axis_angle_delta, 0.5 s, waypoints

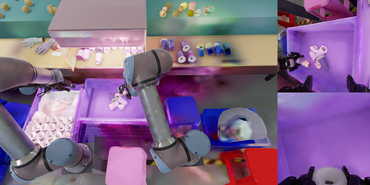R 519 7 -225, 0 0 -100, -94 35 0, 56. L 476 427 0, 5 -63 -77, 5 77 -63, 68. Camera -150 -45 937, 51 -1 -86, -6 -100 -2

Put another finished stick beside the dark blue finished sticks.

right position: -5.0 -2.5 12.9; rotation: 0.00 0.01 -1.00 25.9; gripper: 1.6
left position: 0.0 0.0 0.0; gripper: 6.8
